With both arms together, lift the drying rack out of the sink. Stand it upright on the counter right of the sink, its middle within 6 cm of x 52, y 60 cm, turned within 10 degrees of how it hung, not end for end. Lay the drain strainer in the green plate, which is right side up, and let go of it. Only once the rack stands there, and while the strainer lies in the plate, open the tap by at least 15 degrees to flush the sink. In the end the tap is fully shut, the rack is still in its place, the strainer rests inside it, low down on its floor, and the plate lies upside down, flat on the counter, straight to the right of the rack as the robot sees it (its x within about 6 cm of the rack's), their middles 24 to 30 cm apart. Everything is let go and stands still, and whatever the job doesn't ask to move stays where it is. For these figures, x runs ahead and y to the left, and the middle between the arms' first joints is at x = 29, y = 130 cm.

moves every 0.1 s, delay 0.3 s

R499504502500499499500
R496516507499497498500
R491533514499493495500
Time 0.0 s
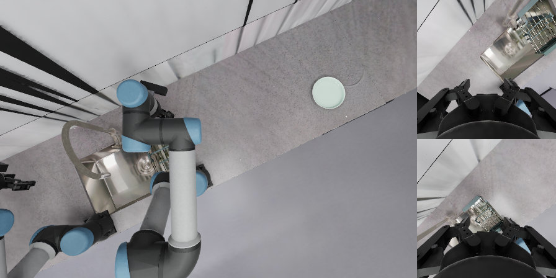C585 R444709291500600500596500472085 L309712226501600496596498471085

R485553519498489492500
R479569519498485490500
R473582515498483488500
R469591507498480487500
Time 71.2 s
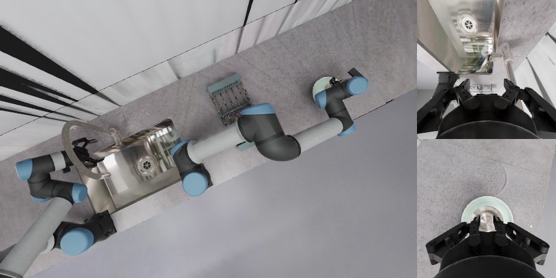C585 R670778343527592528571500430033 L364753259564570530457500590085

R428479518500486501490
R414478518500484501490
R404478515499483500490
R394480511499481500490
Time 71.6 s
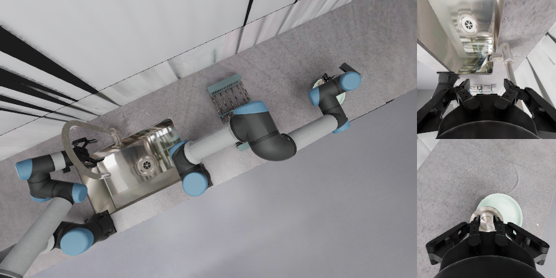C585 R652772349523592530580500440033 L364753259564570530457500590085

R387482505500481500490
R381486499500480500490
R380490491500480501490
R380495485500480500490
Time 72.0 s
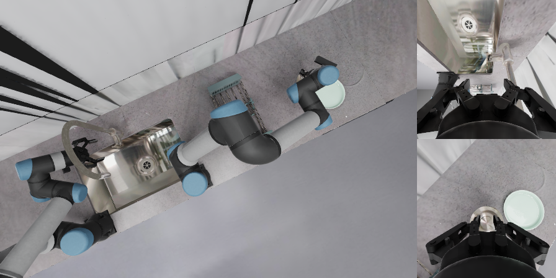C585 R610763353515593535592500461033 L364753259564570530457500590085

R383499479500481501490
R388504475500482500490
R397507472501483500490
R408510471501484500490
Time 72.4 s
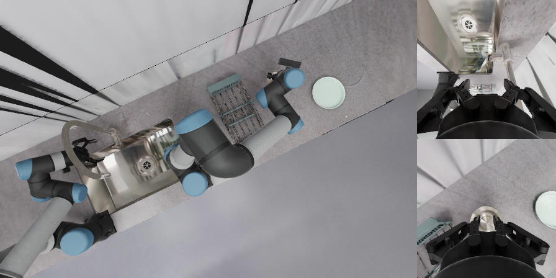C585 R568761347506593537599500484033 L364753259564570530457500590085

R420511472501487500490
R435511475500489501490
R451510480500492500490
R470507488500494501490
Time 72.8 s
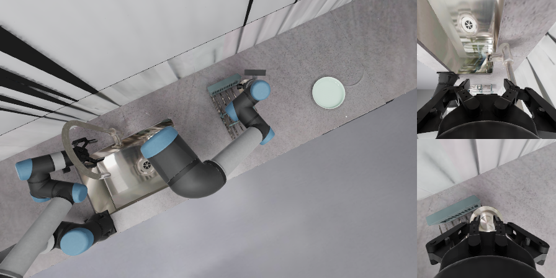C585 R537764338499592539600500503033 L364753259564570530457500590085

R485505494
R494503498
R497503499
R498503499
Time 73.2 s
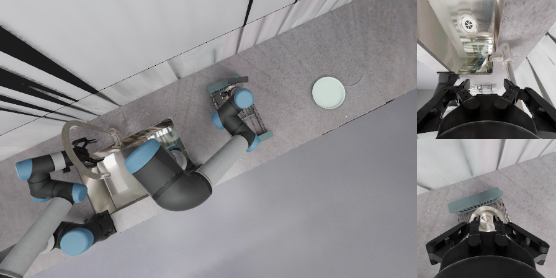C585 R527765334497592539600500509033 L364753259564570530457500590085

R498503499
R498503499
R498502500
R499502500
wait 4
R501508501
R502527502
R502550502
R500563500
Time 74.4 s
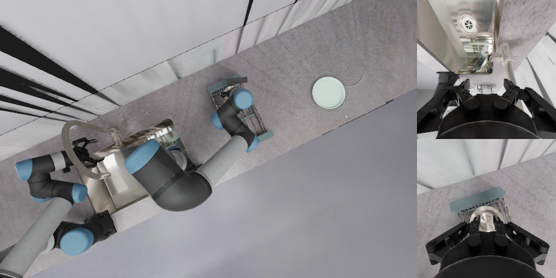C585 R526766334496592539600500509033 L364753259564570530457500590085

R498560498
R497542497
R498521498
R499505499
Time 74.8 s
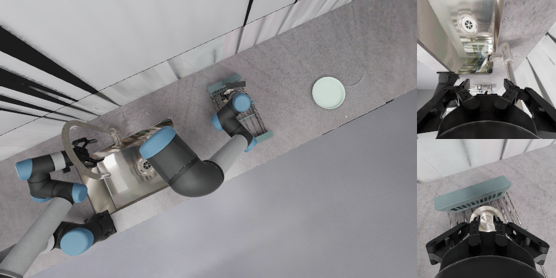C585 R526787334496592539600500509033 L364753259564570530457500590085

R500500500
hold
hold
R500500500
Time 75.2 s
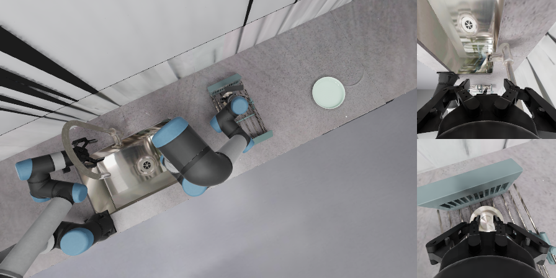C585 R526791333496592539600500509033 L364753259564570530457500590085

R500501500
R501501500
R500502500
hold
R500502500
hold
R500502500
R500502500
R500503500
R500502500
R500502500
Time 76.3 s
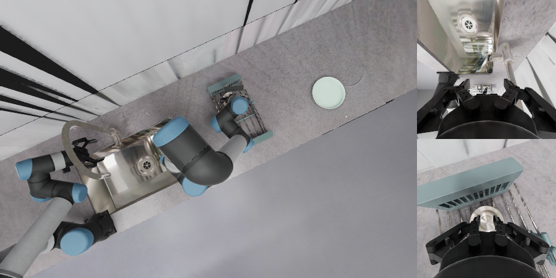C585 R526792333496592539600500509033 L364753259564570530457500590085

hold
R500502500
R500502500
R500503500
R500500500
hold
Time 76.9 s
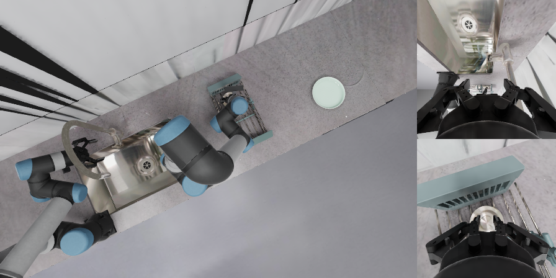C585 R526792334496592539600500509033 L364753259564570530457500590085

R500499499
hold
R500499500500500500514
R501499501500500499511
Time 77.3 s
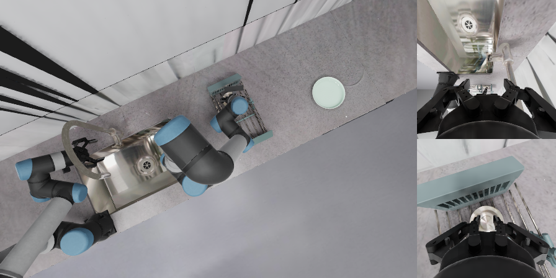C585 R526792334496592539600500509033 L364753259564570530457500590085

R501498501500500499511
R501497500500500500505
R500484500
R501470501
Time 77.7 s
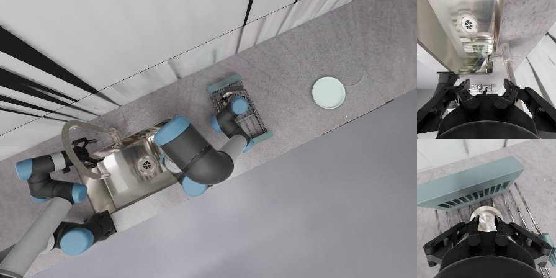C585 R526792334496592539600500509045 L364753259564570530457500590085

R501451501501500499494
R501442501501500499494
R501443501501500499491
R502450502
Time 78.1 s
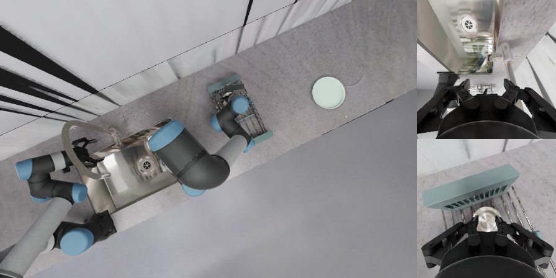C585 R526784333496592539600501509044 L364753259564570530457500590085

R501471501
R501486501
hold
hold
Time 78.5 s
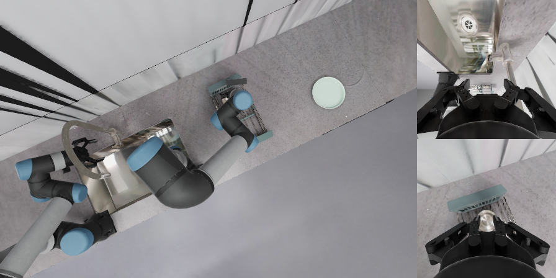C585 R526766334496592539600500509035 L364753259564570530457500590085

hold
R510499504500500498500
R536499511499499494500
R574500519498498487500
R612502524497498481500
R640507523495498477500
